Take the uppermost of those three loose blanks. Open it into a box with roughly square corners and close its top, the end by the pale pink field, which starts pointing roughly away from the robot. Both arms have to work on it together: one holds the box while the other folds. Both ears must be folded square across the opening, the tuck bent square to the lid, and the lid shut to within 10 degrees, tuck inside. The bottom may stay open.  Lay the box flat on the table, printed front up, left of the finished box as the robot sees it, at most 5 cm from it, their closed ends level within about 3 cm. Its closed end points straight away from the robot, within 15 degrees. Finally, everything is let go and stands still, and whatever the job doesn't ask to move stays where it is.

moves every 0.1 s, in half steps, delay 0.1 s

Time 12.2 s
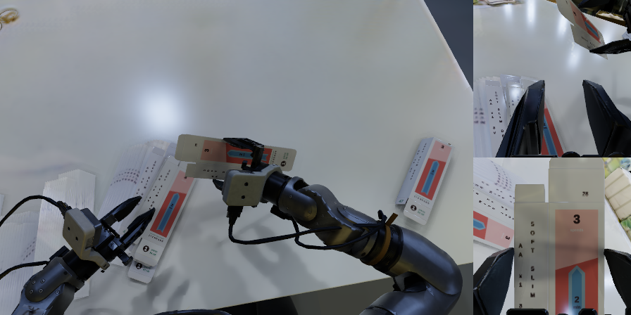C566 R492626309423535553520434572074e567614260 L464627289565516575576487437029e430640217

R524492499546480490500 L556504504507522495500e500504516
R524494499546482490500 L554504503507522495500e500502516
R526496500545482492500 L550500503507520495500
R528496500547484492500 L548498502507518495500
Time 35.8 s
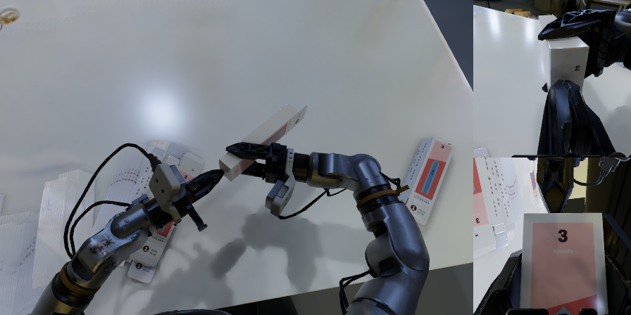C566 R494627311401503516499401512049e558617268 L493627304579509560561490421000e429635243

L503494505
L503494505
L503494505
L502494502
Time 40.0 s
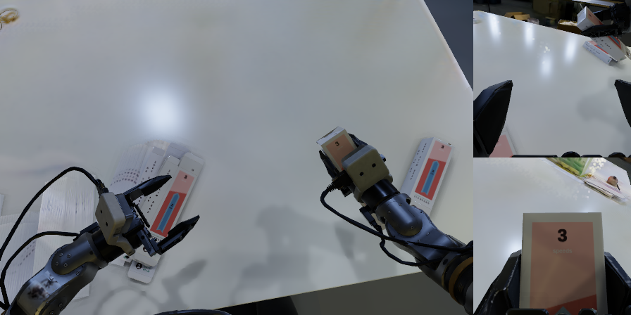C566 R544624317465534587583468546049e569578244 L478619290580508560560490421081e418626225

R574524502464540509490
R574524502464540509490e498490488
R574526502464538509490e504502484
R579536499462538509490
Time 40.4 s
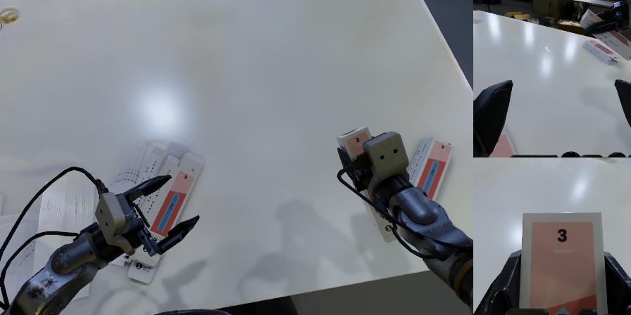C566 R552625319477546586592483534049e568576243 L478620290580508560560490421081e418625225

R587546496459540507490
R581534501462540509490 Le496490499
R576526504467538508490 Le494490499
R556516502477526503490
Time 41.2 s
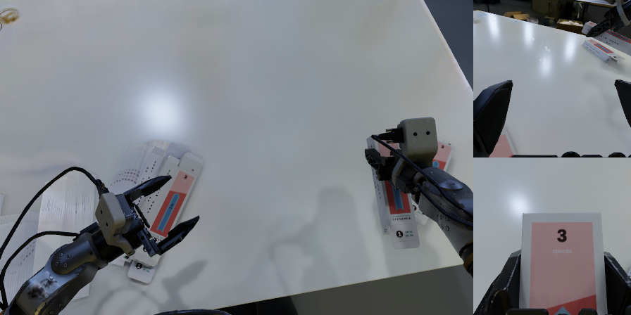C566 R567635320492569572600503508049e572584244 L478619290580508559560490420081e418624225

R546518490485516494490
R537506497491512495490
R534504501493510495490
R534506503493512495490
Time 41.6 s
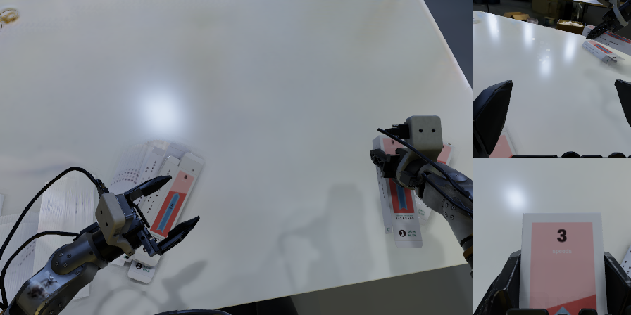C566 R571638320495574567600505502049e573588246 L478619290580508559560490421081e418624225

R536506499491512495490
R534506499491512495490
R533504498493510495490
R527500496495508495490
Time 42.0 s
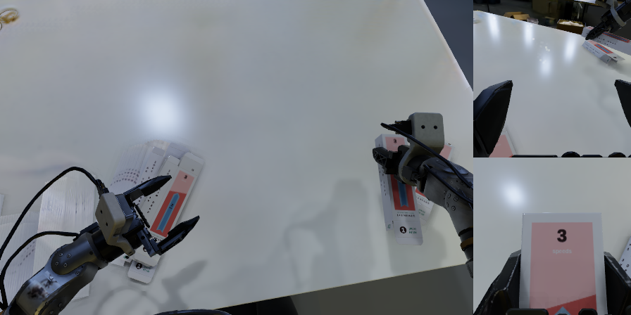C566 R573640321497577564600506498049e574591248 L478620290580508559560490421081e418624225

R523496495497506494490
R519496496499506494490
R518494498499506494490
R516494498501504496490
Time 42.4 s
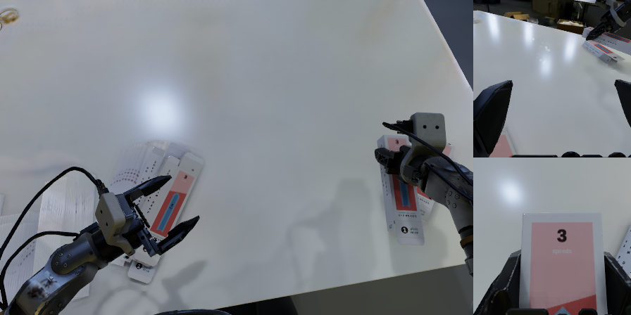C566 R574640320499578563600505496049e574592248 L478620290580508559560490421081e418624225

R514496498
R510498497
R506496501
hold
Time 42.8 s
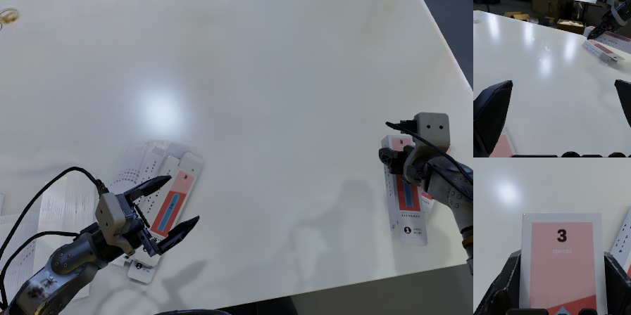C566 R576640320501578563600503495049e574592248 L478620290580508559560490421081e418624225

hold
hold
R501522508
R502544516
R501562520496500497490
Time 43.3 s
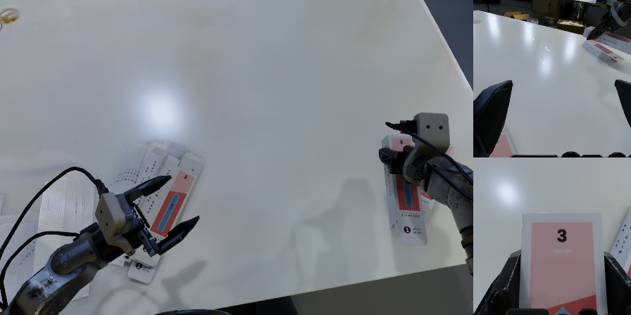C566 R576642321500578563600504495049e574593249 L478620290580508559560490421081e418624225

R504562519
R505544511
R507540507
R503534508498500498490
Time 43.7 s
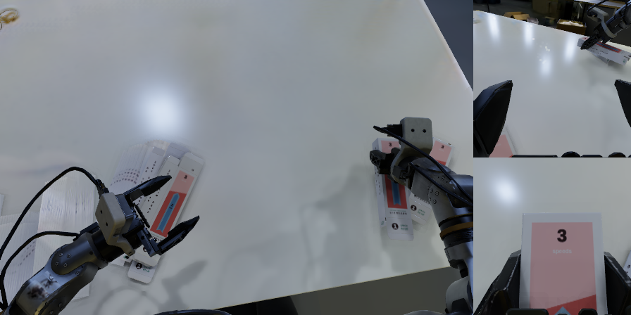C566 R576651324502579562600502494049e573601253 L478620290580508559560490421081e418624225

R497538508
R499530506
R497524504498500500490
R497522504
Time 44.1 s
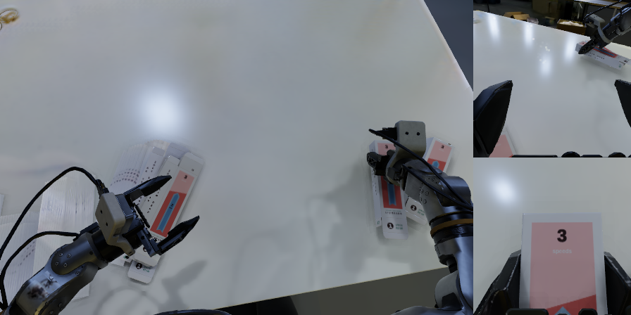C566 R577656325502579561600502494049e572604254 L478620290580508559560490421081e418624225

R495520503
R495520503
R496518501498498500490
R496518501
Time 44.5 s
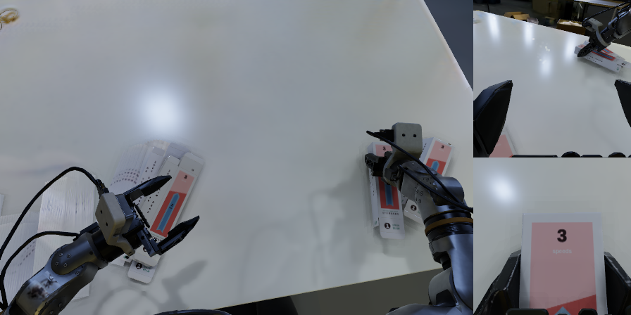C566 R577659325503579561600502493049e572605255 L478620290580508559560490421081e418624225

R494512501
R494506501
R494502501
R494502501
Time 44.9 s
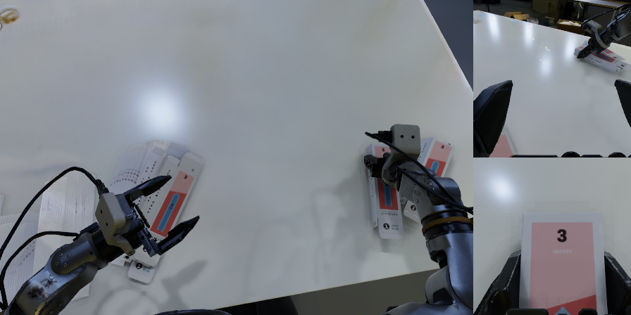C566 R577660326503580560600501493049e571606256 L478620290580508559560490421081e418624225

R494502501
R492504501
R494502499
R496502499
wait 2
R496500499500500500523
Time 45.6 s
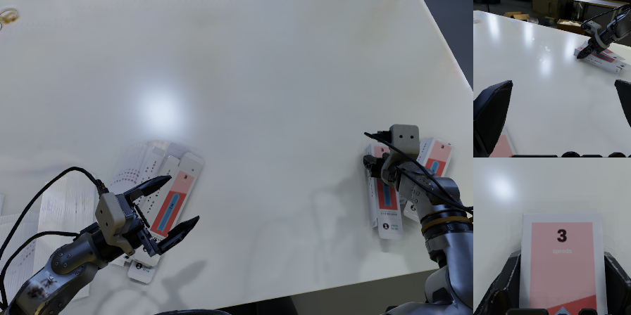C566 R577661326503580560600501494049e571606256 L478620290580508559560490421081e418624225

R496500499500500500523
R496500499500500500516
hold
R498492498
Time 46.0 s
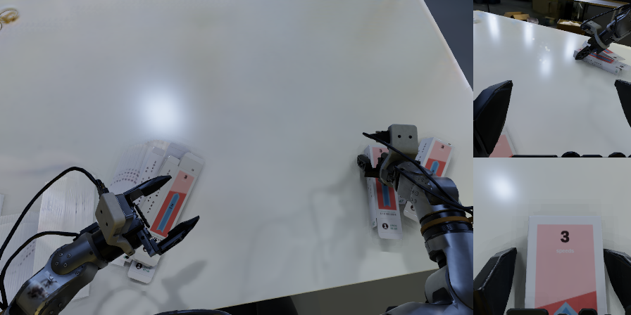C566 R576661326503580560600501494070e571606255 L478620290580508559560490421081e418624225

R499484496504500501500
R499474492508500503500
R499466492512500504500
R495452495518498504500
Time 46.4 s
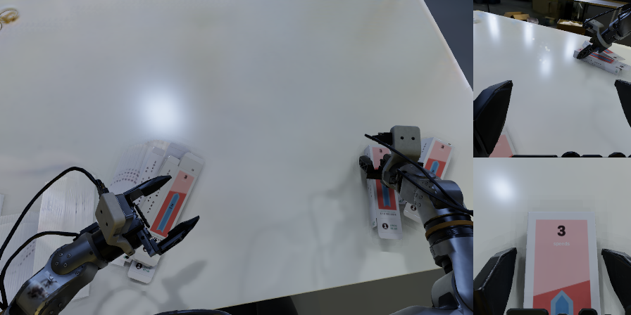C566 R577658324503578562600501494070e573603253 L478620290580508559560490421081e418624225

R493444495522496505500
R491432493527488506500
R487422494531482508500
R484414496533474511500
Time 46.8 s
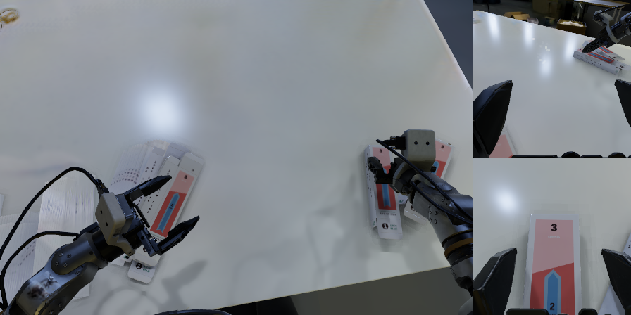C566 R578649320499571571600502499070e574595247 L478620290580508559560490421081e418624225

R482412498535472513500
R485436504527480510500
R489464509517490506500
R495490505507498505500
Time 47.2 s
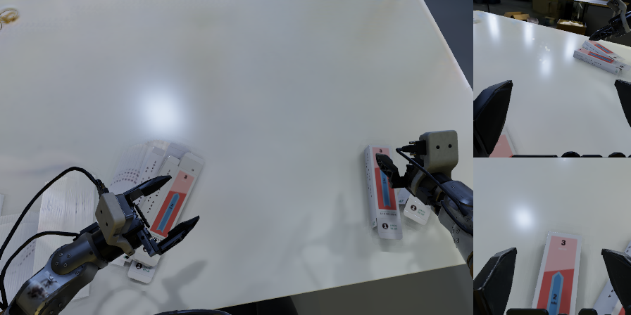C566 R575638320486559579599506513070e573586244 L478620290580508559560490421081e418624225

hold
R504500499
R506502499
R504502499
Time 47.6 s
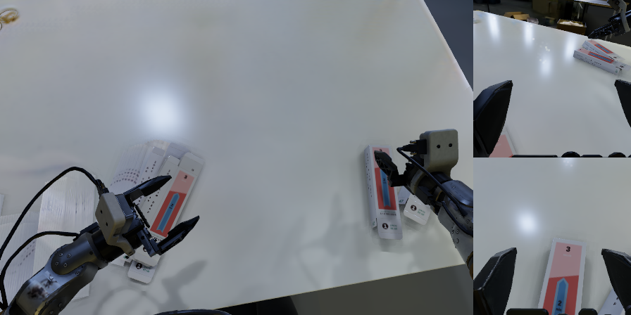C566 R575638320485558580599507513070e573586244 L478620290580508559560490421081e418624225

hold
hold
hold
hold
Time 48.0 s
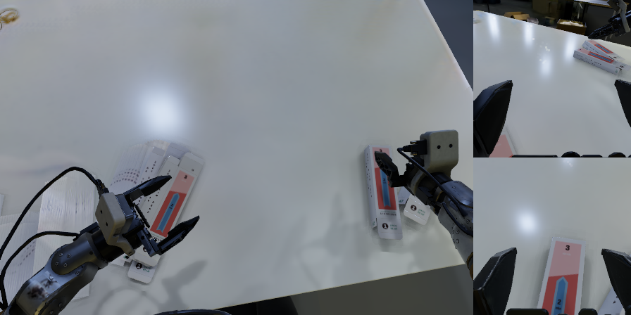C566 R575638320485559580599507513070e573586244 L478620290580508559560490421081e418624225

hold
hold
hold
hold
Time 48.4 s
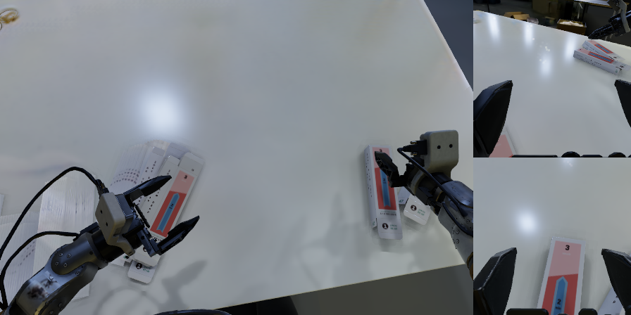C566 R575638320486559580599507513070e573586244 L478620290580508559560490421081e418624225

hold
hold
hold
hold
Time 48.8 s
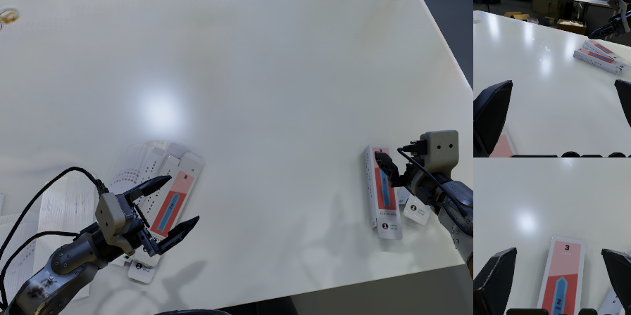C566 R575638320486559580599507513070e573586244 L478620290580508559560490421081e418624225

done
